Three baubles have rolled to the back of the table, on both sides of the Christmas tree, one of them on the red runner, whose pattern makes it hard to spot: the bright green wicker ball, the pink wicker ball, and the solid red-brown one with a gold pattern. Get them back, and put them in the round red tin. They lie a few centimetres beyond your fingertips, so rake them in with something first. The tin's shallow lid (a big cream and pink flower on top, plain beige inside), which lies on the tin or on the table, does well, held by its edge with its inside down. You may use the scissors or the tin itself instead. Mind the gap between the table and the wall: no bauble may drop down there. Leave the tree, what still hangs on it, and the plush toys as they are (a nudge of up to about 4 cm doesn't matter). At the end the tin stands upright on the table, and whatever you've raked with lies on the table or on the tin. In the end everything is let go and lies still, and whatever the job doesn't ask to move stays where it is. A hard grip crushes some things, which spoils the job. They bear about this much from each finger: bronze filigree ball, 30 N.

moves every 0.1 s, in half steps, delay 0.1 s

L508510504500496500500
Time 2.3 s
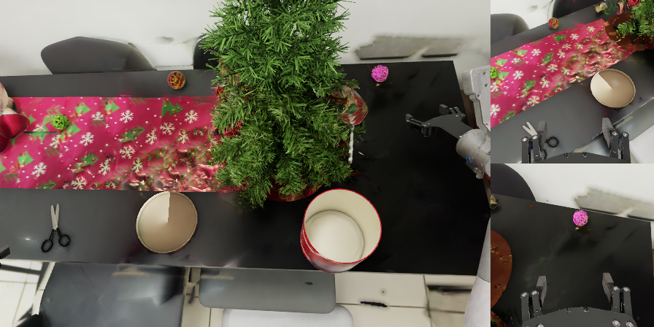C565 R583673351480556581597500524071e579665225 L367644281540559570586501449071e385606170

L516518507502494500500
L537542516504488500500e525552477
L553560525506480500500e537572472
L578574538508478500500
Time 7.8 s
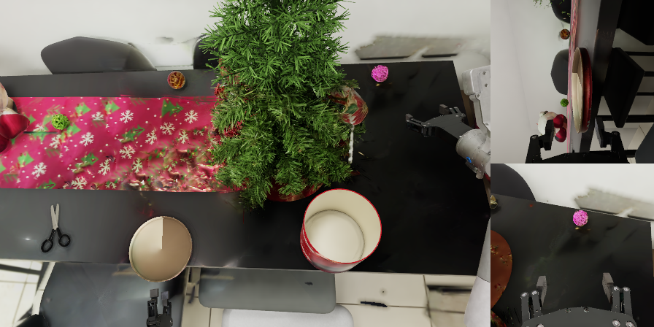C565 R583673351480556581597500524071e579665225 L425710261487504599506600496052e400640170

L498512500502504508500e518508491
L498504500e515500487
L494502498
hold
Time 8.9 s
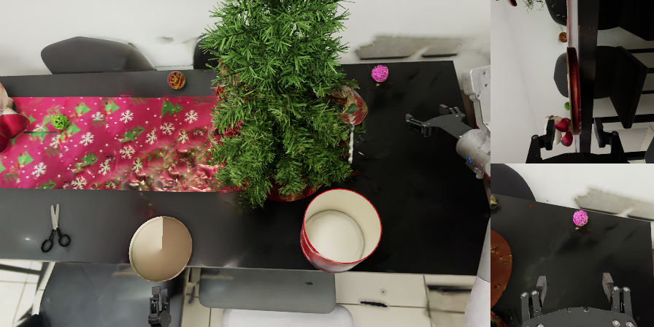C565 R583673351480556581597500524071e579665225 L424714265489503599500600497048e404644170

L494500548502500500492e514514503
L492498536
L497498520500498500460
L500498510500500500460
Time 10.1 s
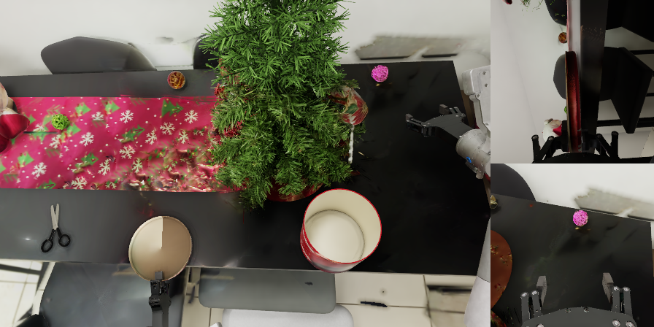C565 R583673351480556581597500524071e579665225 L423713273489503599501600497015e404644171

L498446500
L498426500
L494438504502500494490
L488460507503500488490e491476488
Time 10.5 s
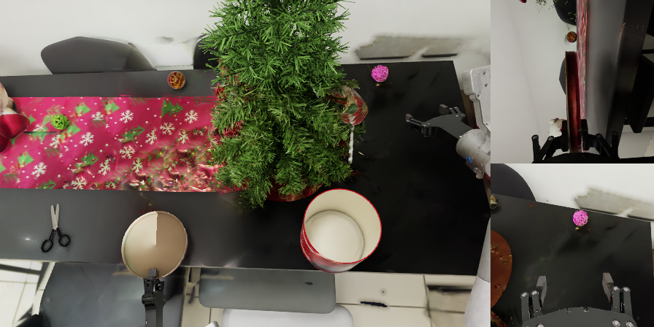C565 R583673351480556581597500524071e579665225 L423701273489502599502600498015e400639170

L475480521505496476490e502494494
L464488532510494466490
L452486550514488453490
L439484561517484441490
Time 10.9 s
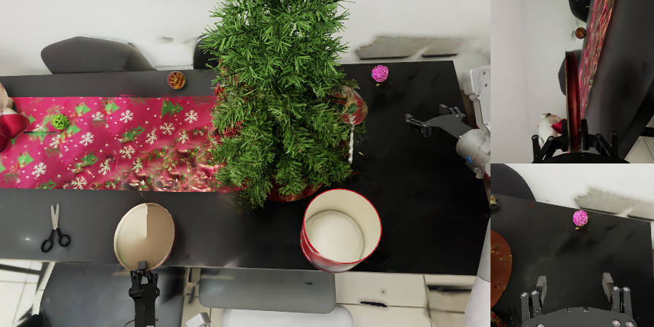C565 R583673351480556581597500524071e579665225 L417698278486501599523597503015e399638169

L434478571521480433490
L430476575521478431490
L432474577523478429490
L432472577523476429490e533544520
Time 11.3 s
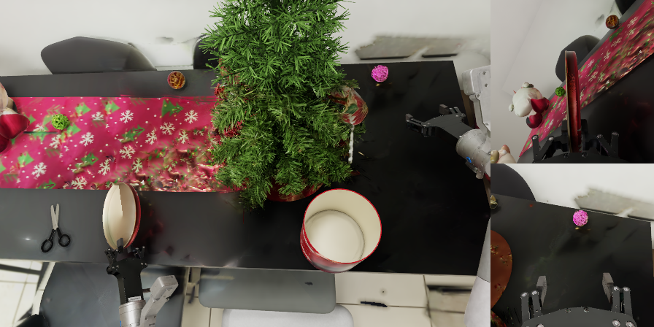C565 R583673351480556581597500524071e579665225 L402695294469499595569569524015e403645174

L432472577521476429490e537546522
L434468575523474429490
L434464577523474429490
L436466579523474429490
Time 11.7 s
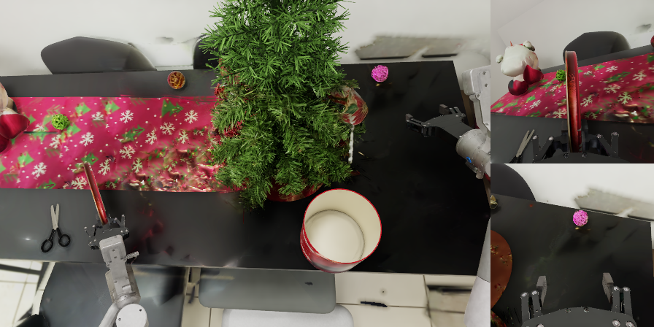C565 R583673351480556581597500524071e579665225 L389692307454506589586527543015e408653179

L436464579523474431490
L436464579523474431490
L436464579523476429490
L436464579523474429490
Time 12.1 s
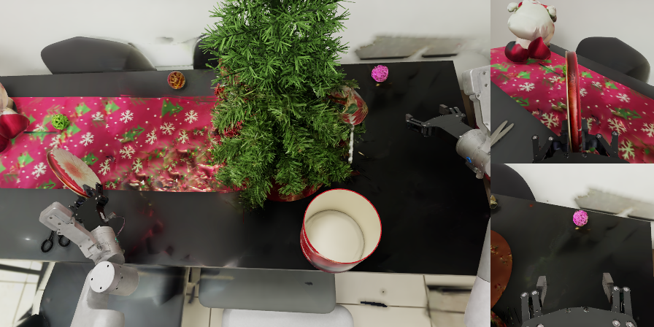C565 R583673351480556581597500524071e579665225 L375686324445523580574469560015e414662193

L432466577521474429490e537538606
L432466579521474429490
L432466579521472429490
L434464581521472429490
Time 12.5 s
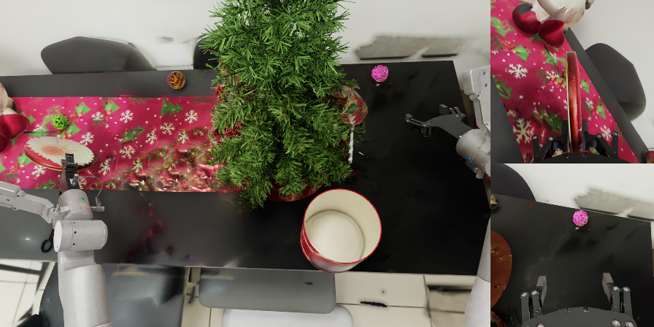C565 R583673351480556581597500524071e579665225 L363682337446539575541434564015e418667212

L438464579519474429490
L440466577517474431490
L451468566513480445490
L459470554510484454490
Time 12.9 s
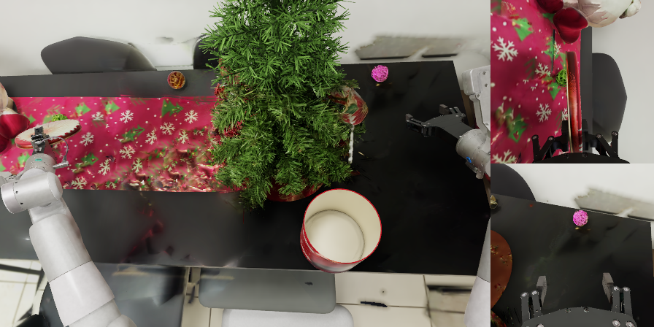C565 R583673351480556581597500524071e579665225 L352677352457555571492419558015e419663238

L474482537505488470490
L485486525503492482490
L495496512500498490490
L496498504
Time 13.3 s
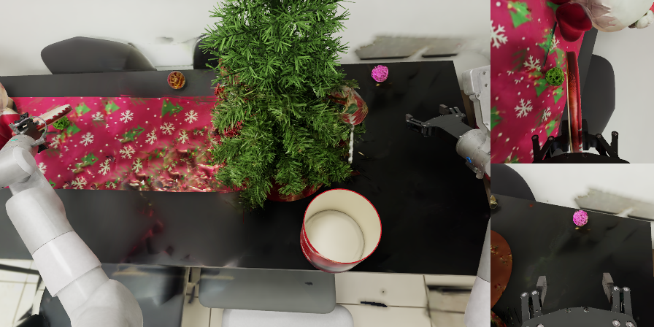C565 R583673351480556581597500524071e579665225 L347674359463560571473420554015e417655250

hold
hold
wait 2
L493502512498502500490
L485504523
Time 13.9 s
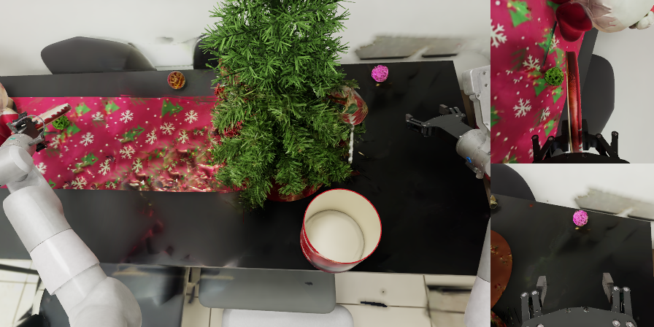C565 R583673351480556581597500524071e579665225 L347674359464561570472421554015e416654252

L474504545496506500490
L467508556494510500490
L468518550496508500490
L476534537498506498490
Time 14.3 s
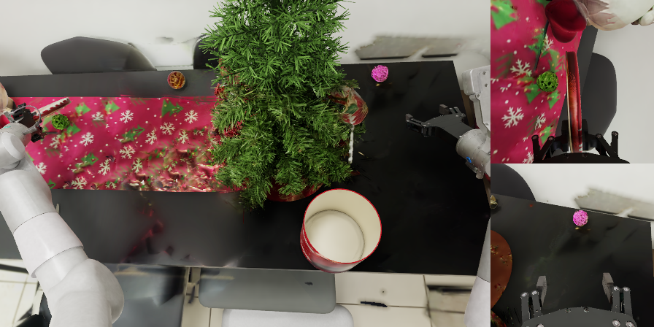C565 R583673351480556581597500524071e579665225 L340676369468563571474422557015e410644259

L491552518
L498552502
L507540486
L511524475
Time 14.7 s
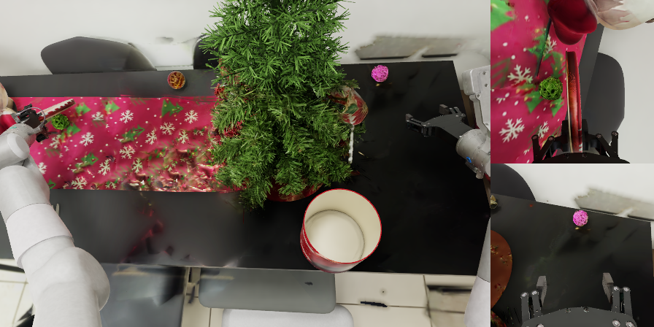C565 R583673351480556581597500524071e579665225 L339685371469564571474423558015e408640261

L518510465
L520506459
L525504443
L531504431
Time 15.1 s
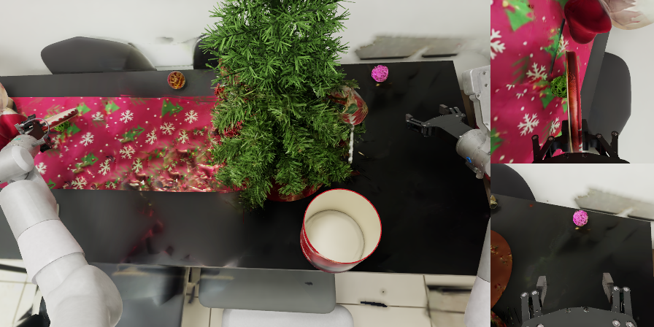C565 R583673351480556581597500524071e579665225 L342686364469564571474423558015e411649254

L534506424
L534506424
L532504423
L534504424
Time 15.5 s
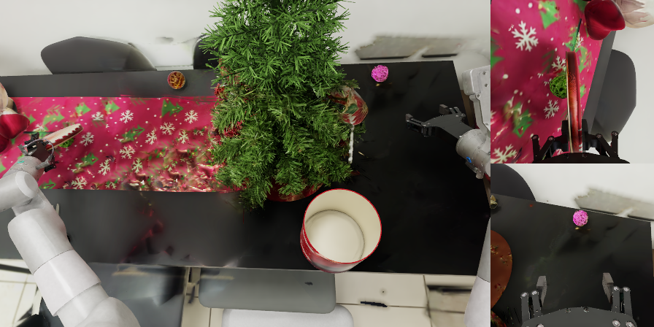C565 R583673351480556581597500524071e579665225 L349686349469564571474423558015e417660242

L529504433
L525506443
L518504455
L516504463
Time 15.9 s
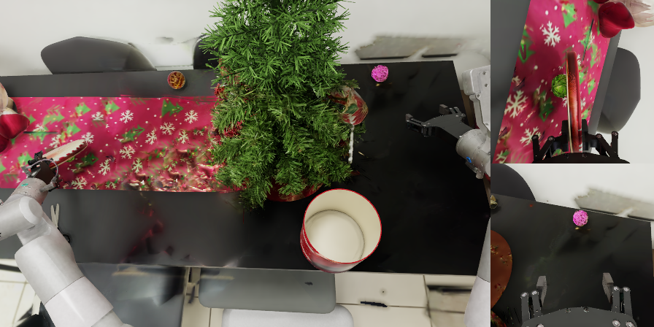C565 R583673351480556581597500524071e579665225 L355686336469564571474423558015e423667231

L516502469
L513502473
L509502484
L504502494
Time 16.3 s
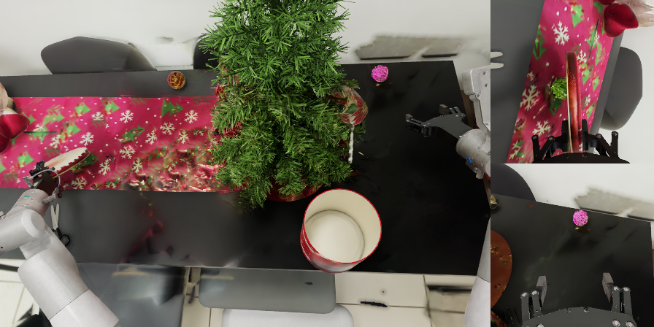C565 R583673351480556581597500524071e579665225 L357687331469564571475423558015e425668227

hold
hold
L500490502
L498476508
L491450518
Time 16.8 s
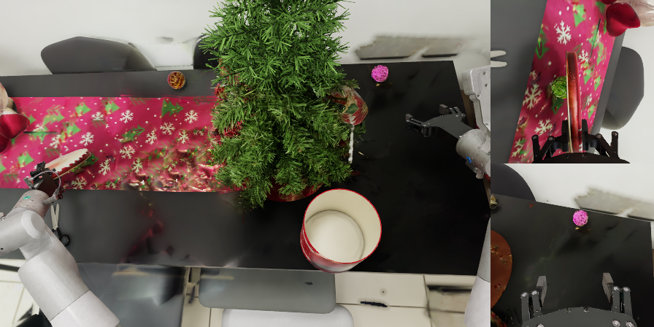C565 R583673351480556581597500524071e579665225 L357686331470564570474423559015e425668227

L491432526
L504436532500504502490
L518452537500508502490
L550474552500516502490
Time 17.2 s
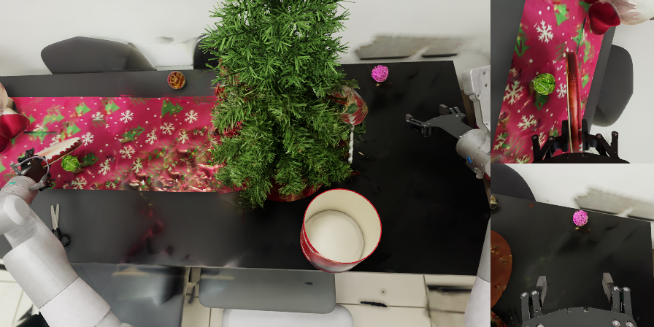C565 R583673351480556581597500524071e579665225 L357675336470565570475424560015e422666233

L571490564498522500490e487490519
L594498577498528500490e489488523
L600498581498530502490
L608498589500530500490
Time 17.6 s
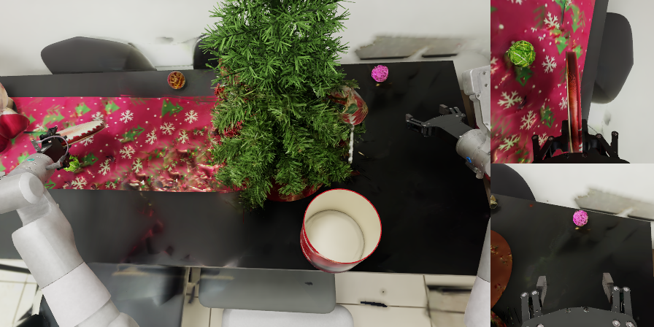C565 R583673351480556581597500524071e579665225 L372673349482565573486424564015e420663238

L608496591500528500490
L608496591500528500490
L608496591502526500490
L606496591502524500490
